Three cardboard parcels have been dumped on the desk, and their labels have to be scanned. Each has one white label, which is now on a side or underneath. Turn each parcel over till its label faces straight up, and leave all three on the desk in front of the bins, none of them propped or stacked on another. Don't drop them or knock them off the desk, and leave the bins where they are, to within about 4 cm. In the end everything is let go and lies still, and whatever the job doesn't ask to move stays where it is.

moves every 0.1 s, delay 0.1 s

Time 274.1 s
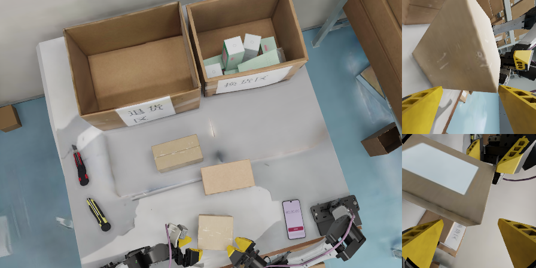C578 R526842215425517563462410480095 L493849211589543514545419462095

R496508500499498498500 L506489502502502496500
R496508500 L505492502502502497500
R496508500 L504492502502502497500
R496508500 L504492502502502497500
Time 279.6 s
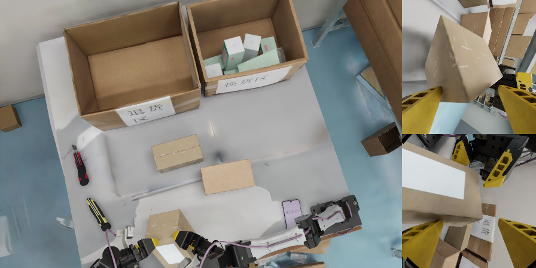C578 R477828223417543535464410524095 L454837215582546535537412529095

R478492510474495507500 L506481502492526483500
R479490503477495508500 L506481501493521483500
R481496506477496508500 L506483508492518482500
R483502509476496507500 L507485508491517481500
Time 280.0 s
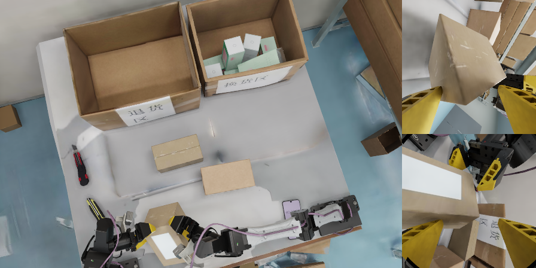C578 R474830234418549529463416539095 L451840223587546518537416539095

R485499499479495508500 L507483506492514482500
R485507500482495507500 L506489511494511484500
R486514498485495507500 L506492509498509486500
R487511490487494507500 L506492506497508487500
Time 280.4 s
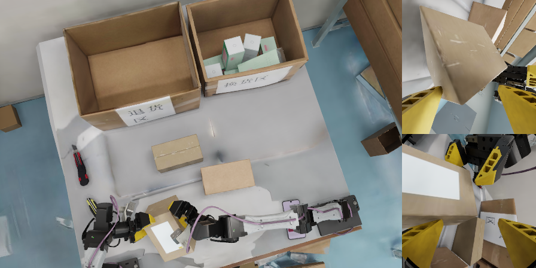C578 R472834243419553527464420549095 L450842229590543508535418545095

R489516486488492506500 L505499509497506488500
R489514483490491507500 L504502510499505489500
R487508485491492509500 L503503511499504491500
R486504493492494510500 L502505514500503492500
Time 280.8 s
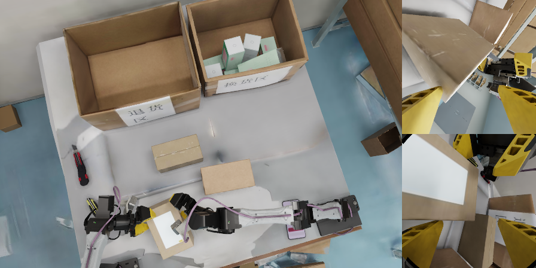C578 R473849248423559524458425552095 L450848234591541502535419546095

R485500500494495510500 L501507514500502493500
R485504502495496509500 L500509513500501494500
R486500498496496509500 L502506509501501495500
R491505496497496506500 L501506504502501497500
